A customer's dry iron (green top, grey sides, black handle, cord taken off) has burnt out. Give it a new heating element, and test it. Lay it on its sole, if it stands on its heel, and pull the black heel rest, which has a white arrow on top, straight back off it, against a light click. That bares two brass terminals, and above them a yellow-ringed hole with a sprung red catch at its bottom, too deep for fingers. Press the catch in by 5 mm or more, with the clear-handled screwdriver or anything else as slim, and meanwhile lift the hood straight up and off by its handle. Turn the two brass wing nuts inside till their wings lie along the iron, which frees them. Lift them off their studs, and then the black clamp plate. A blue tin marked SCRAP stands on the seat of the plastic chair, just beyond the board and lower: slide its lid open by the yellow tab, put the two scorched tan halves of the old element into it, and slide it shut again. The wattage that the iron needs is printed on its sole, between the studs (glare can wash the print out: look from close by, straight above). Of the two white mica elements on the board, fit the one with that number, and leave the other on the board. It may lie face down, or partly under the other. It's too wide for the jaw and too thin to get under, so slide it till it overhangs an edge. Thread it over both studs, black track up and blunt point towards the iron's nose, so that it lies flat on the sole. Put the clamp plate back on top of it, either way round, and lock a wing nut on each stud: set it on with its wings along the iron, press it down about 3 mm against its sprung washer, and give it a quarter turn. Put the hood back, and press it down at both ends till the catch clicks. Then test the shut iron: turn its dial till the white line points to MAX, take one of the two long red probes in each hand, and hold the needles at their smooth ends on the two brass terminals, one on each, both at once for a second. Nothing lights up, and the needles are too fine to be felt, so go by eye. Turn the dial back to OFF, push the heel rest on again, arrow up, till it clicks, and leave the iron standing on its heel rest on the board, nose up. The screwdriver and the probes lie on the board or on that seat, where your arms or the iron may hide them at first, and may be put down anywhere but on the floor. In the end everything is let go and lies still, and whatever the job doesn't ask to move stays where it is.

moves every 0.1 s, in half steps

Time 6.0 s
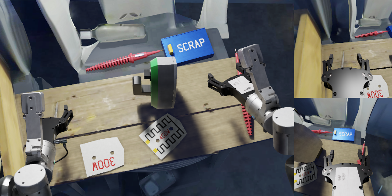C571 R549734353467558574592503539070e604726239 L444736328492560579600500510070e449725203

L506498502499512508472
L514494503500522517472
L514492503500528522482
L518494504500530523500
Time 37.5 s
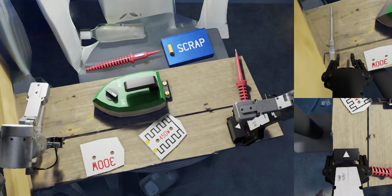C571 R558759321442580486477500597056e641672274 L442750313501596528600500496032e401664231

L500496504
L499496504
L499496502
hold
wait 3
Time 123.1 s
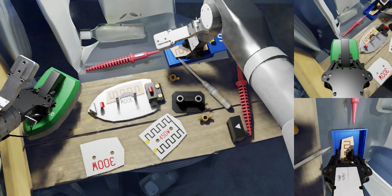C571 R531771385478597511472483595030e569678308 L442731338533571562588499453022e400667222

Re509496504
Re512494502
Re514494503
Re514494503
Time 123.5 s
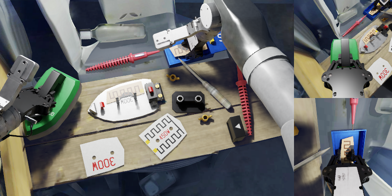C571 R531771385478597511472483595030e569678308 L442731338533571562588499453022e400667222

Re514494503
Re514492503
Re513492505
Re513492505
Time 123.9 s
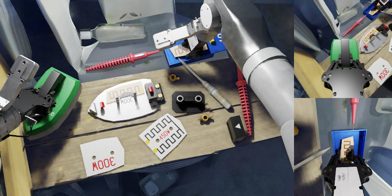C571 R531772385478597511472483595030e569679308 L442731338533571562588499453022e400667222

Re514492503
Re514492503
Re514492503
Re514492503
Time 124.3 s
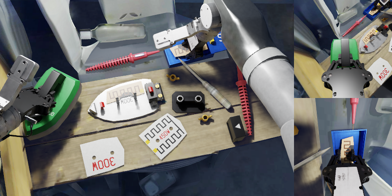C571 R531771385478597511472483595030e569678308 L442731338533571562588499453022e400667222

Re514492503
Re514492503
R500500500503500499514e514492503
R500500500502500501513e514492503
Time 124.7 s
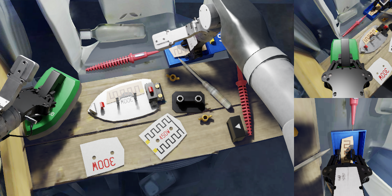C571 R530771385478597511472483594037e570678308 L442731338533571562588499453022e400667222

R503498499500498500509
R506500500
hold
hold
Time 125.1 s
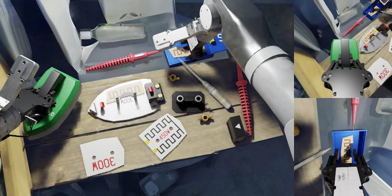C571 R530771385478597511471483594042e571677308 L442731338533571562588499453022e400667222

hold
R500478500
R498454499
R482426491498500499500
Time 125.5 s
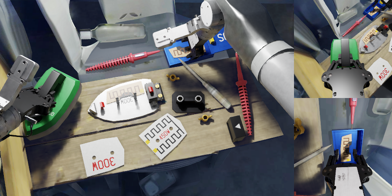C571 R530766384479597511472483595042e575672310 L442731338533571562588499453022e400667222

R466416483496498499500
R444416466494498500500
R435424456493500502500
R435446452493500502500
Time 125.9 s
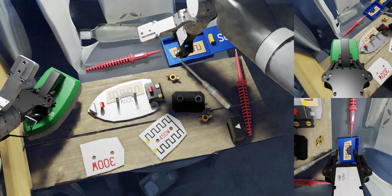C571 R520751377480598507473488595042e577662311 L442731338533571562588499453022e400667222

R441464452
R447476454496500500500
R444480451493500502500
R444482451
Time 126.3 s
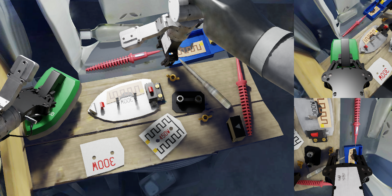C571 R510746368480598503475492596042e576658312 L442731338533571562588499453022e400667222

R441486448496498500500
R440488450494498498500e475504499
R440490450494498498500e469506497
R439492447494498500500
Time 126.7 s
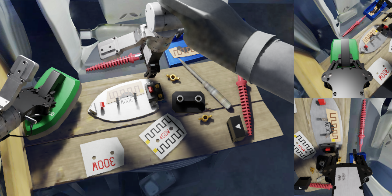C571 R499744359481598500474495597042e571658311 L442731338533571562588499453022e400667222

R447494454494498498500
R453494461
R462496471496498499500
R469496475
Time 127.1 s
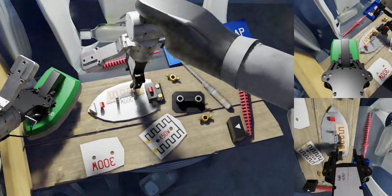C571 R491743352483598496473499596042e565658310 L442731338533571562588499453022e400667222

R474498479
R485498488
R490506492498500499500
R493512495
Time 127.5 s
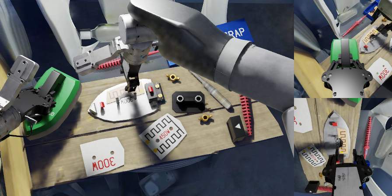C571 R488743350483598496474499596042e563658310 L442731338533571562588499453022e400667222

R494516493
R496518494
R495518496
R495518496
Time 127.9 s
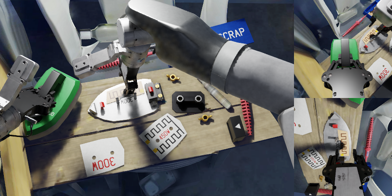C571 R487746349483598495474500596042e562660309 L442731338533571562588499453022e400667222

R497512497
R499506497
hold
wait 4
R496516499
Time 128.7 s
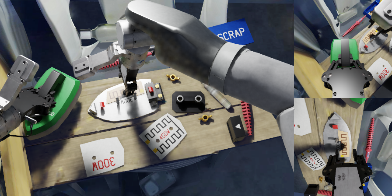C571 R487748349483598496473500596042e561661309 L442731338533571562588499453022e400667222

R495532496500498500500
R498526495
R497524497
R496522500
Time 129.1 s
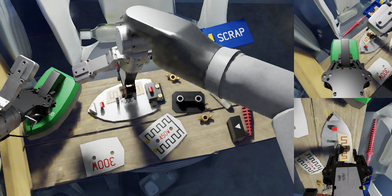C571 R486753349483598495473500596042e559664309 L442731338533571562588499453022e400667222

R497524497
R496520499
R498516499
R498514499
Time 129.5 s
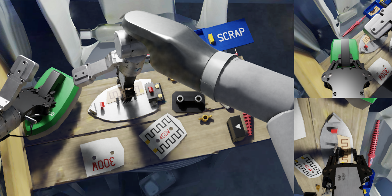C571 R485757348483598495473500596042e558666308 L442731338533571562588499453022e400667222

R498514499
R498514499
R498512499
R500506500
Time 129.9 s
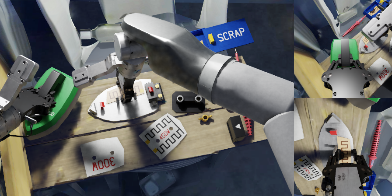C571 R485759348483598495473500596042e557668307 L442731338533571562588499453022e400667222

hold
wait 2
R500502500500498500495
R500502500500498500495
R503502499500500500490
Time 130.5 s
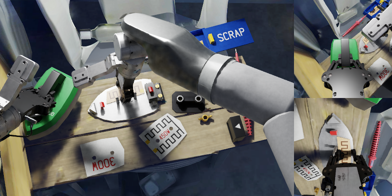C571 R485759348483598495472500596038e557668307 L442731338533571562588499453022e400667222

R502502501500500500490
R502502501500500500490
R502502501501500498490
R502502501501500498490
